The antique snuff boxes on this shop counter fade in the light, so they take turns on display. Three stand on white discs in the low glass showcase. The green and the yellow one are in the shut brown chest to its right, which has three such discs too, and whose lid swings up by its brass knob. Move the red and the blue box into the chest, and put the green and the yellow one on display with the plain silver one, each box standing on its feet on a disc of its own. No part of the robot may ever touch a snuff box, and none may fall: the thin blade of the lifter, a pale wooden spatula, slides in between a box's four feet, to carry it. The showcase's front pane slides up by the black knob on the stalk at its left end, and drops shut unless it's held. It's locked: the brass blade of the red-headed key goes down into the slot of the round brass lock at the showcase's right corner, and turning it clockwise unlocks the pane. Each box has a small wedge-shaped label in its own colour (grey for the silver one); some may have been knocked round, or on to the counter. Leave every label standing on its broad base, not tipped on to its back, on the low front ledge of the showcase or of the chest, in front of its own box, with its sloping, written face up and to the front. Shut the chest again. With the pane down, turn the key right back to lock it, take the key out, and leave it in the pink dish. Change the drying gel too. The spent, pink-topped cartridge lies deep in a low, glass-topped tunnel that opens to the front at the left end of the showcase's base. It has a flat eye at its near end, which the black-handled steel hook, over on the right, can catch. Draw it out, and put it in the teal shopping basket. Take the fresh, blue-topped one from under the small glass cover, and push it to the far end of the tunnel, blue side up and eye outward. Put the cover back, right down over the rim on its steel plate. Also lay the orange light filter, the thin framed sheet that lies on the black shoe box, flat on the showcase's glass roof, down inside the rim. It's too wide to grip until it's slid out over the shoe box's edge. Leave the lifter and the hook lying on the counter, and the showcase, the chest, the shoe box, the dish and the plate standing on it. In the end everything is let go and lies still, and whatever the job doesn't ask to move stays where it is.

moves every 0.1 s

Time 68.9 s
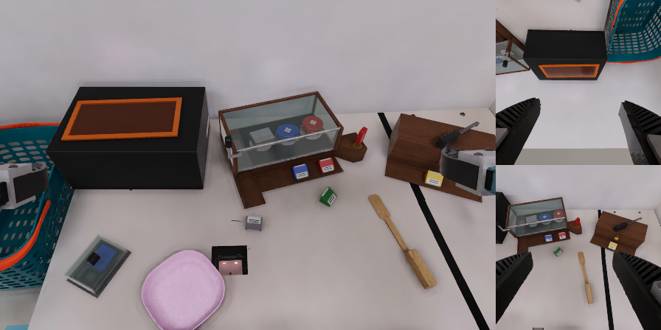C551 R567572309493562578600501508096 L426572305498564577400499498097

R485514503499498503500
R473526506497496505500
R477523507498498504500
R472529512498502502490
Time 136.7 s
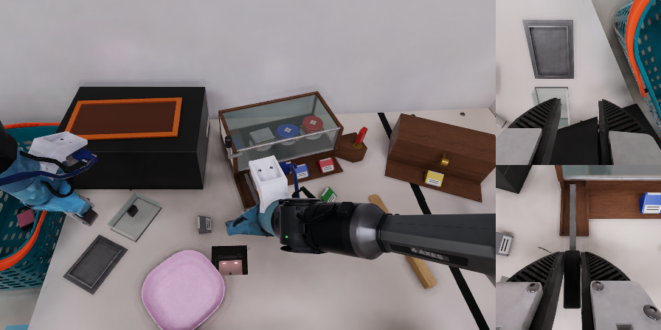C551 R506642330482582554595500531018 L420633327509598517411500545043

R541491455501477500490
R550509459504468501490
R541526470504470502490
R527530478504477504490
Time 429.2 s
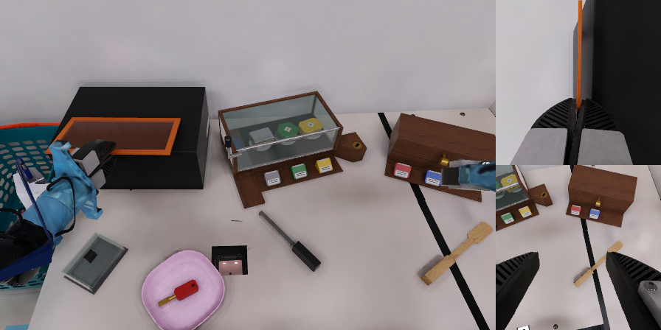C551 R581594316508581558599499488080 L433615354524516596500599483004

hold
hold
hold
hold
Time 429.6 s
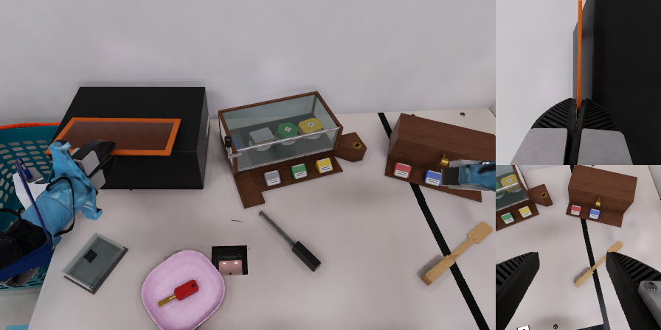C551 R581594316508581558599499488080 L434615354524517596500598483004

hold
L498487500
L497475499
L496463499503497501498
L497456499505495502498
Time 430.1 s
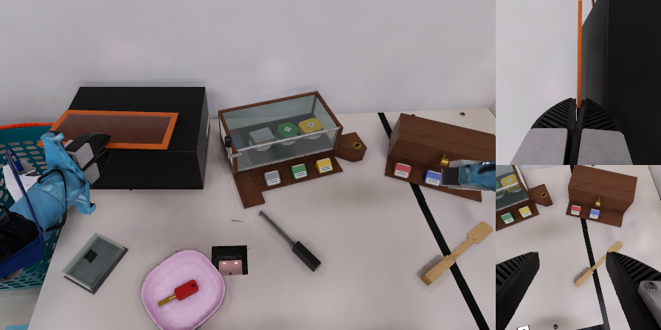C551 R581594316508581558599499488080 L433608353523517596498599483004

L505457501504494501498
L517459504502496498498
L535473508500497496498
L549487511499498495498
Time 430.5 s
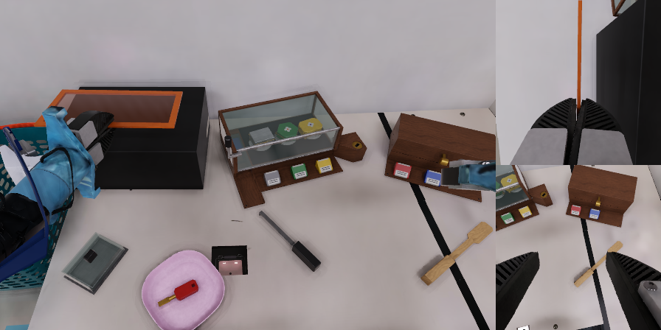C551 R581594316508581558599499488080 L440597354520515597497599485004

L558496513500497496498
L558500514501494498498
L558503515501492499498
L556502515502491500498
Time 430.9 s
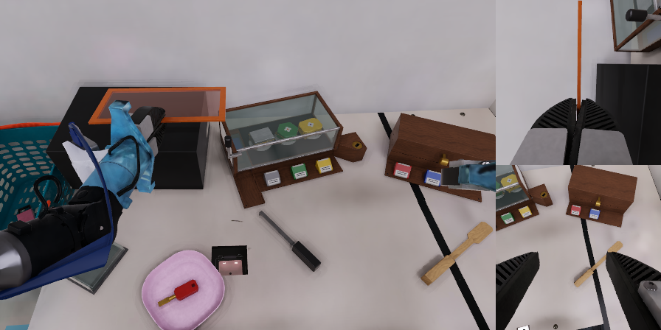C551 R581594316508581558599499488080 L462598357518516597500599484004

L555500515503490500498
L555499515503490500498
L556500514503490500498
L556501513503491501498
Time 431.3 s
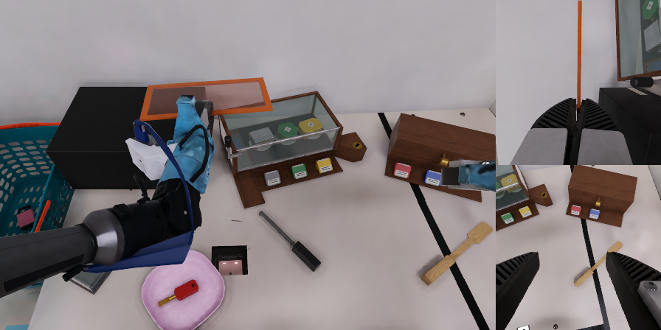C551 R581594316508581558599499488080 L483597362511513599502599487004

L557502512502491501498
L558502512502491501498
L558503512502491501498
L558503511502491502498
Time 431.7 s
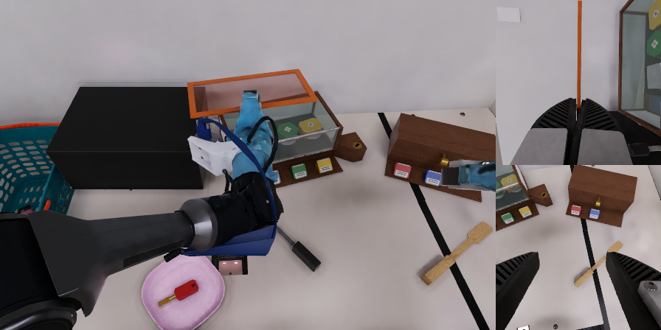C551 R581594316508581558599499488080 L504597366503511599504599489004

L558504511501492502498
L558505510501492502498
L544519507499494502498
L530533504498495502498
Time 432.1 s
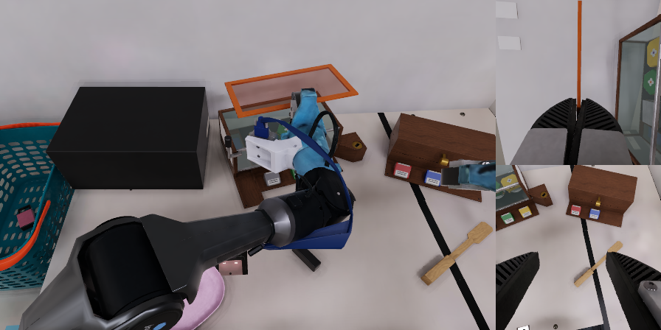C551 R581594316508581558599499488080 L522600369497509600505599491004

L510545501496496501498
L498549500496497501498
L493544499496498500498
L492540498497499500498
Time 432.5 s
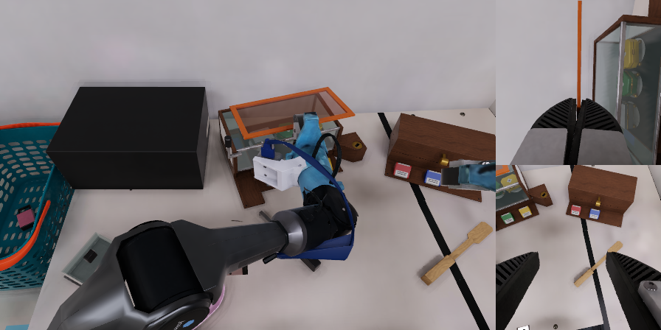C551 R581594316508581558599499488080 L523614368495515599505599486004

L494526499
L497515500
L499506501
L499504500
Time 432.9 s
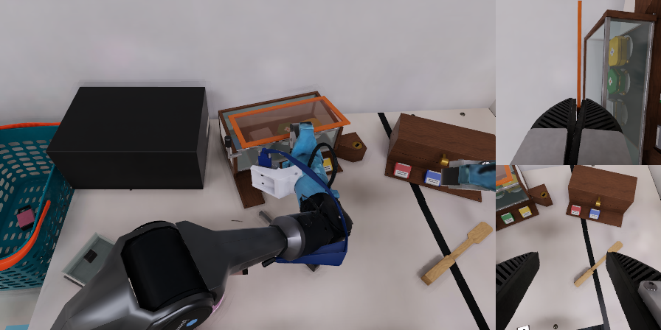C551 R581594316508581558599499488080 L522618368494516599506599485004

L499504500
L499504500
L499504500
L499503500
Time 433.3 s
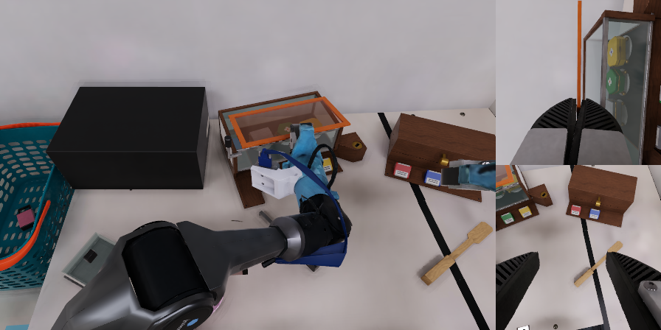C551 R581594316508581558599499488080 L523618368495515599505599485004

L499502500
hold
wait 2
L497502502
L495504504500499500498
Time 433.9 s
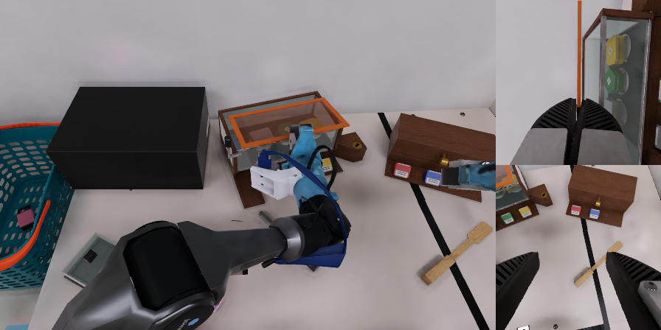C551 R581594316508581558599499488080 L522619368494515599504599485004

L496506504
L497508503
L499509501
L500508500
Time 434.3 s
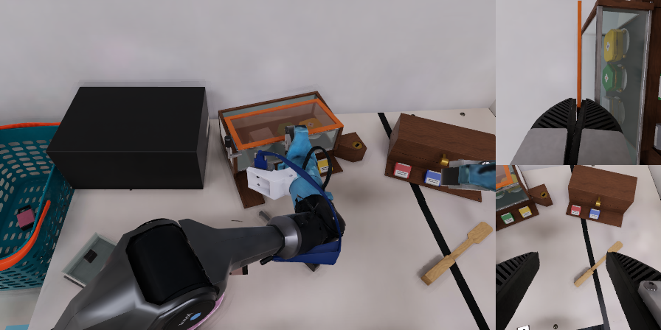C551 R581594316508581558599499488080 L520621370493515599504599485004

L501505500
L501502500
hold
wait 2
L501501500499500499528
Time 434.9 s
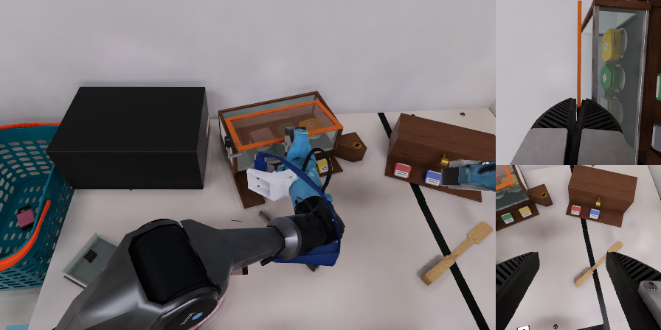C551 R581594316508581558599499488080 L520622370493515599504599485007

L501501500499500499528
L501501500500500499520
hold
hold
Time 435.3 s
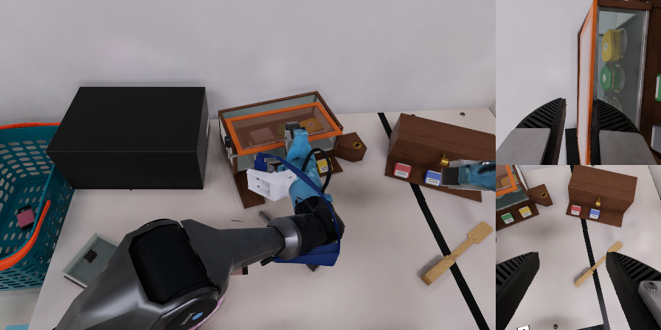C551 R581594316508581558599499488080 L520622370493515599505599485030

hold
hold
L503498486499501500500
L505497472499502501500
L506497469498515504500
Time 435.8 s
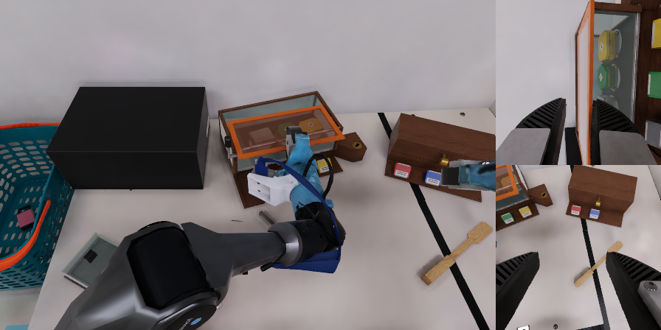C551 R581594316508581558599499488080 L521623366495516599502599485030

L506495474497527507500
L506496485494537508494
L508499493491541508494
L507501495488541511492
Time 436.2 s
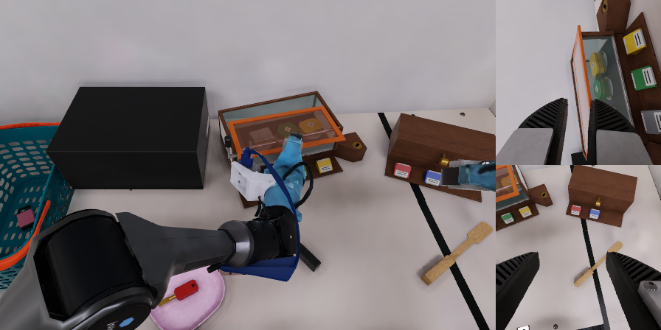C551 R581595316508581558599499488080 L523621361531523592488597480025

L507502493486540514495
L507503491487536521493
L505505490488532526494
L504505490492526533493
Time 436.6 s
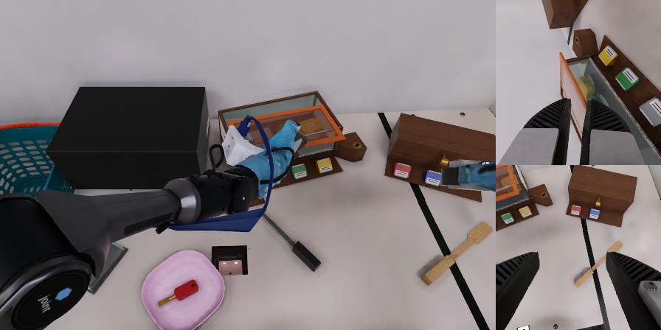C551 R581595316508581558599499488080 L525623360556544570459588478016

L503503491496522538495
L500501492503513542495
L497502494508506544500
L496505496512499544500
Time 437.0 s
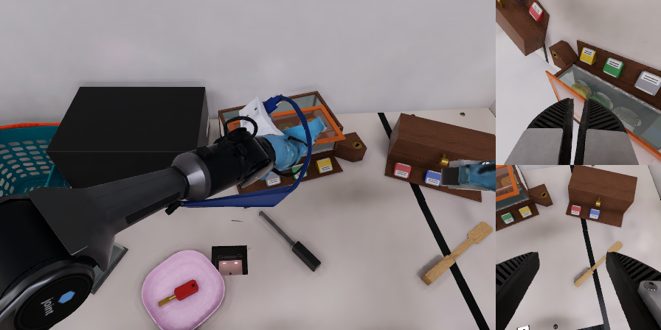C551 R581595316508581558599499488080 L526621358544562565423563492010

L494507498515496544500
L493506499519492540500
L492504499522491538500
L492502500525489534500
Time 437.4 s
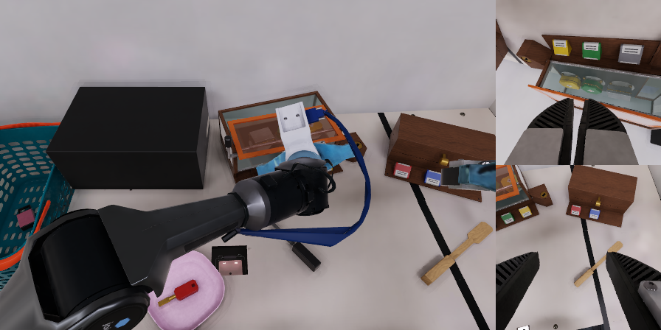C551 R581595316508581558599499488080 L527623357514558580403525499010

L492499501526489532500
L489501507521491523490
L487503513515492515490
L488501511509495507500
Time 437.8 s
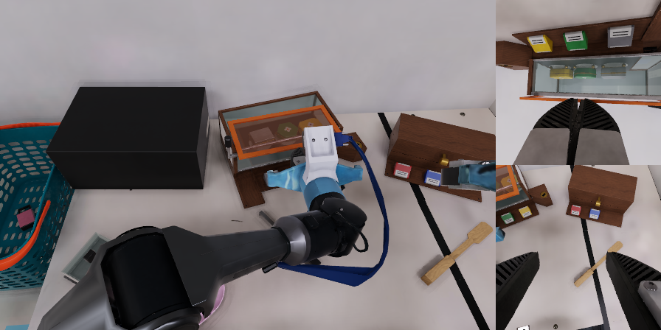C551 R581594316508581558599499488080 L527625359499541591400502498000

L490498507505496503500
L491497503502496501500
L491498502501496501500
L491498501501496501500
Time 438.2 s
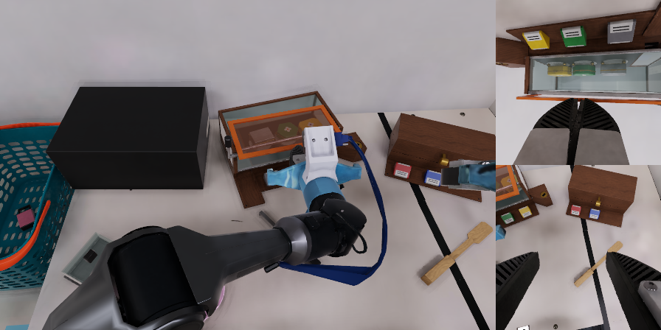C551 R581594316508581558599499488080 L526624360497539592400501497000

L492499501501497501500
L493500500
L496501500
L497501500
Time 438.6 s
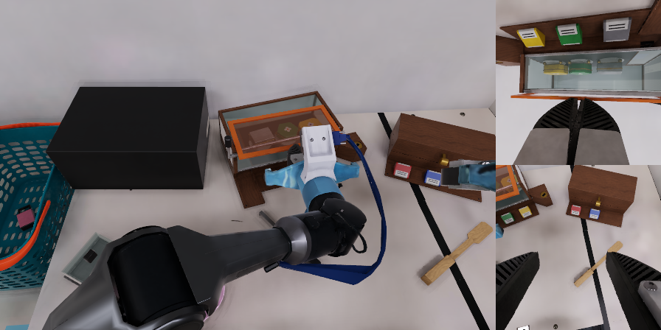C551 R581594316508581558599499488080 L525624360495538592400501495000

L498501500
hold
hold
hold
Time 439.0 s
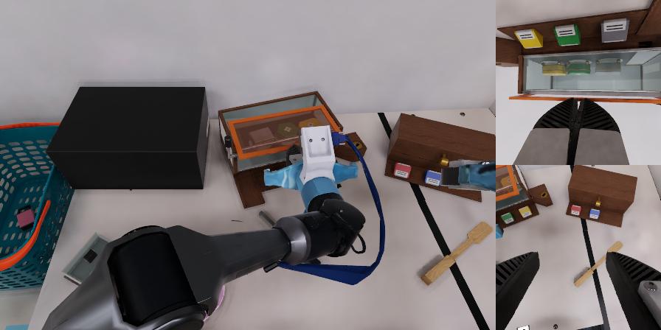C551 R581594316508581558599499488080 L524624360495538592400500494000

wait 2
L500500503
L499499506
L498499506
L499499508
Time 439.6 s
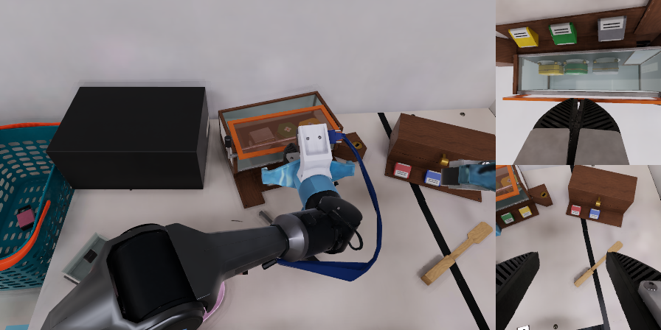C551 R581594316508581558599499488080 L523624362494538592400500493000

L501499508
L503499508
L503499509
L502500510
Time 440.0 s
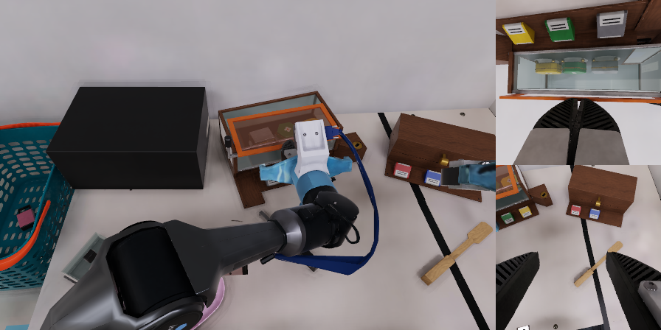C551 R581594316508581558599499488080 L522624364493538592400501493000

L503500509
L503500509
L503500510
L503500509
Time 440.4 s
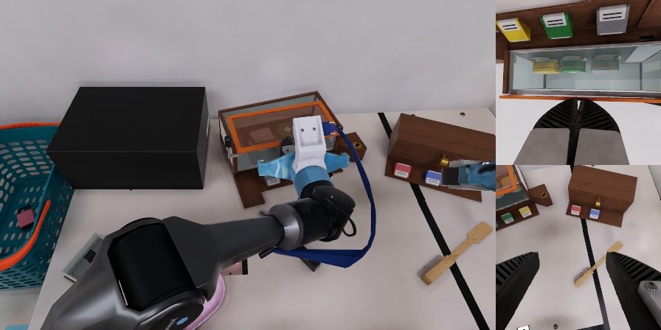C551 R581594316508581558599499488080 L521624366493538592400501492000

L503500509
L503500509
L503500509
L503500509
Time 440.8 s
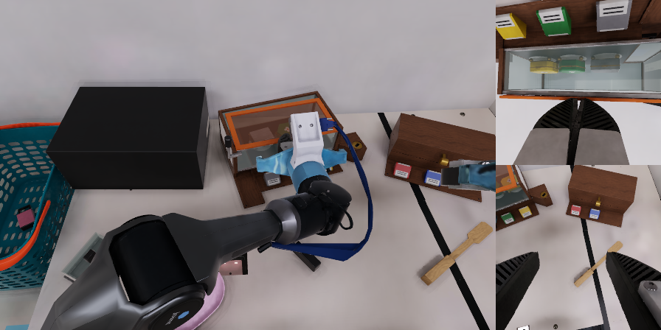C551 R581595316508581558599499488080 L520624369493538592400501492000

L502499510
L503499509
L502500510
L502500510
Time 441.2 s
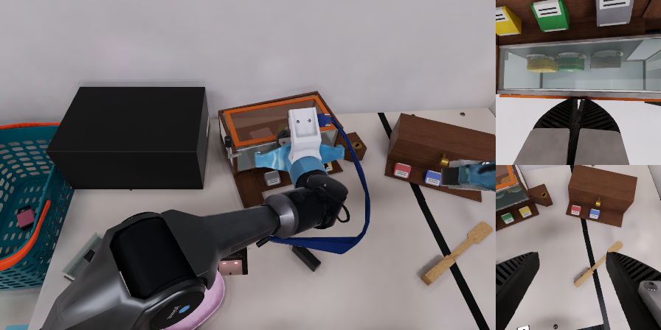C551 R581595316508581558599499488080 L520624371494538592400501493000

L503500509
L502501507
L503500504
L505499502
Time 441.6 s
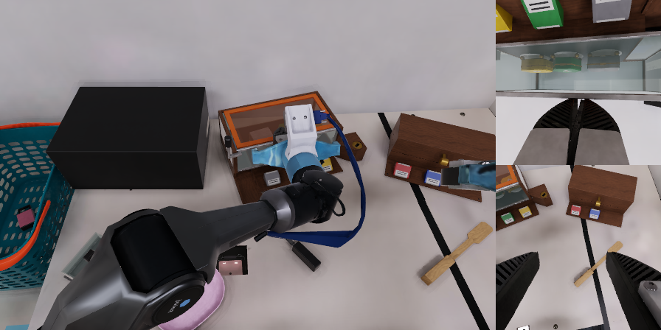C551 R581595316508581558599499488080 L518624373493538592400501492000

L507499501
L507499501
L506499500
L504500500
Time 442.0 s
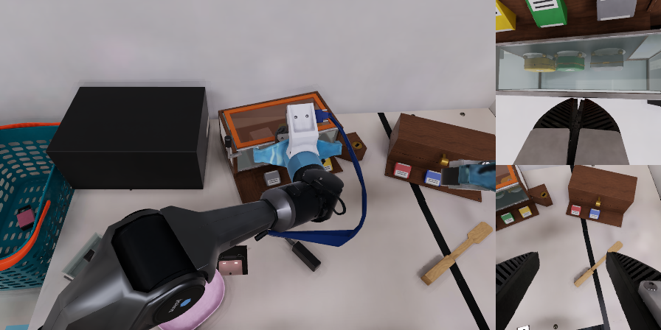C551 R581595316508581558599499488080 L520624374494538592400501493000

L502500500
hold
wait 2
L500491488500500500514
L499480478500500500509
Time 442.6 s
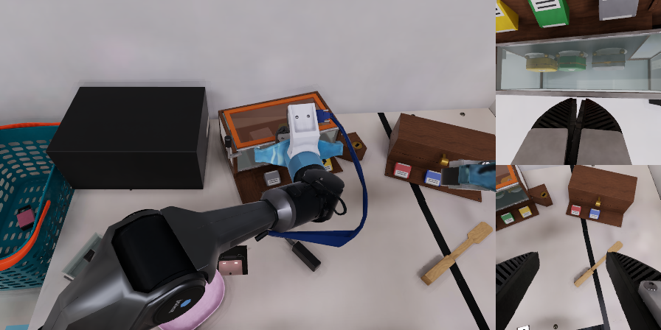C551 R581595316508581558599499488080 L520623372495538592400500495006

L492470460500499500526
L484461448500499500520
L480464452500498500523
L481471460500497500513
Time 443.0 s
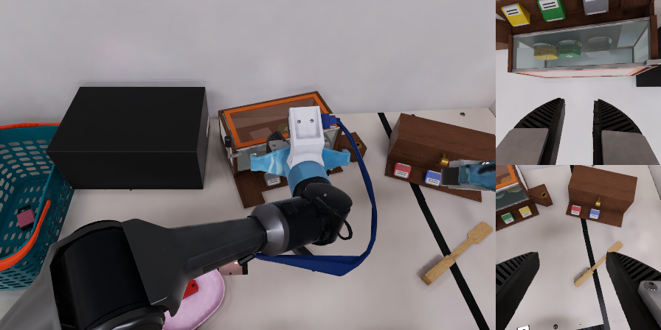C551 R581595316508581558599499488080 L518612358496538592400500496036

L486484476500497500507
L489493488
L492498495
L492498497
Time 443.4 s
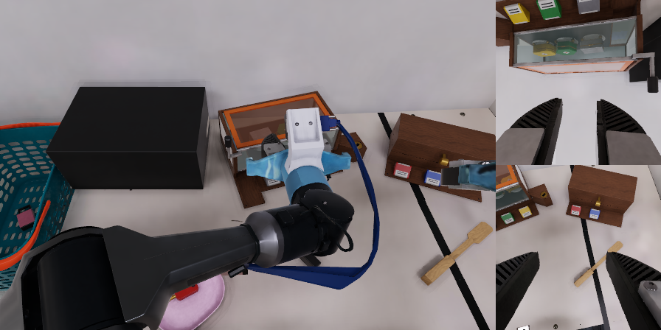C551 R581595316508581558599499488080 L516610355496538592400499496039

L493498497
L493498497
L494497498
L496498499
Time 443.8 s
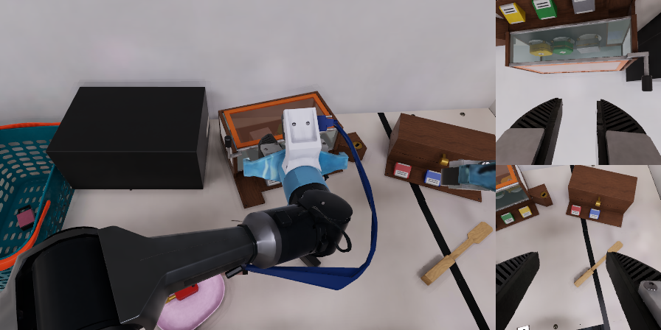C551 R581595316508581558599499488080 L515609354494538592400499494039

hold
hold
hold
hold
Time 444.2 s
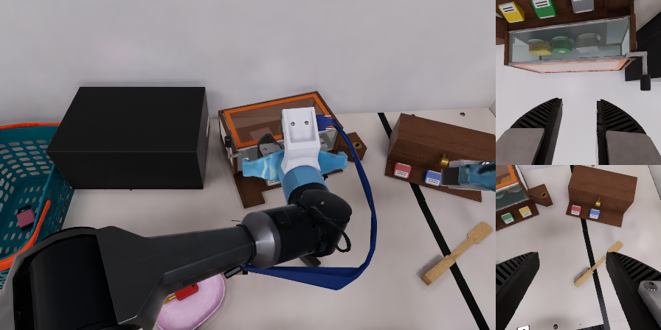C551 R581595316508581558599499488080 L514609354494538592400499494039

hold
hold
hold
hold
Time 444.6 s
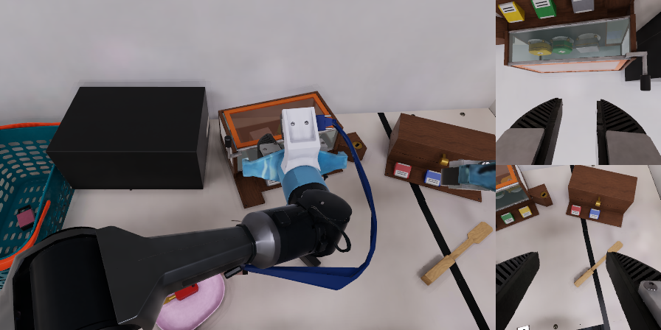C551 R581595316508581558599499488080 L514609354494538592400499494039

hold
hold
hold
hold
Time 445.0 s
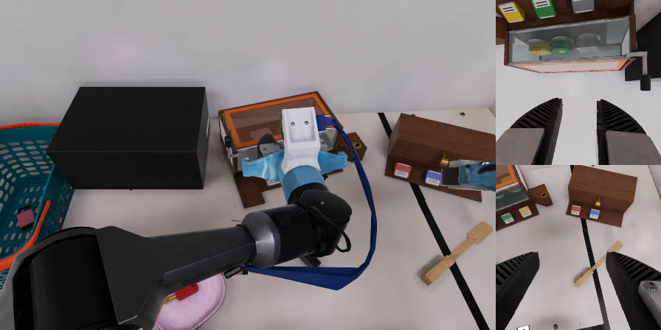C551 R581595316508581558599499488080 L514609354494538592400499494039

done
